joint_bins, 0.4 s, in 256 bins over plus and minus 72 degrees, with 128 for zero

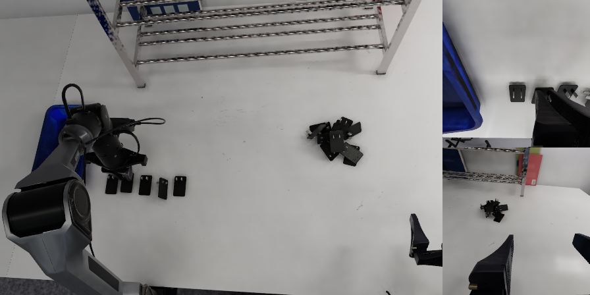R joints 2 1 1 1 24 -5, 171 -288 119, 92 6 -39, 9 -99 6, 100. L joints 14 108 -66 4 63 13, 291 379 30, -19 3 -98, -4 -100 -2, 14. Camera 22 20 823, 39 14 -91, 4 -99 -14

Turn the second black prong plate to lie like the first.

128 128 128 128 128 128 255 128 128 129 128 128 128 22
